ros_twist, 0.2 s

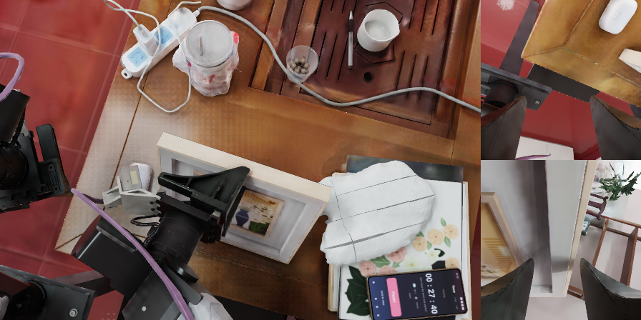R 280 -21 232, 91 -17 -37, 38 0 93, 47. L 193 258 188, 12 3 -99, 50 -86 3, 66. Camera 198 -49 833, 19 5 -98, 26 -97 0

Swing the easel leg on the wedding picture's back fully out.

right_twist: {linear: {x: -0.001, y: -0.002, z: 0.001}, angular: {x: 0.00, y: 0.00, z: 0.00}}
right_gripper: {position: 0.048}
left_twist: {linear: {x: 0.000, y: 0.000, z: 0.000}, angular: {x: 0.00, y: 0.00, z: 0.00}}
left_gripper: {position: 0.066}
